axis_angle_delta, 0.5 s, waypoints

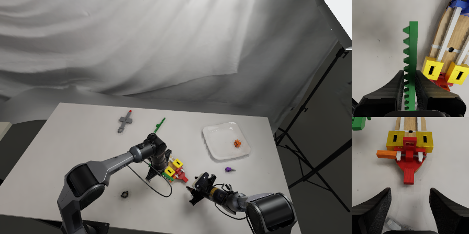R 252 -114 47, 49 59 -64, 79 -61 4, 55. L 271 42 103, -3 -4 -100, 88 -47 -1, 16. Camera -70 -37 919, 64 3 -77, 9 -100 3

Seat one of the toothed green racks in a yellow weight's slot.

right position: 0.0 0.2 0.1; rotation: 0.83 0.35 -0.44 3.0; gripper: 5.6
left position: 0.3 0.1 0.1; rotation: 0.85 -0.46 -0.27 1.9; gripper: 0.0
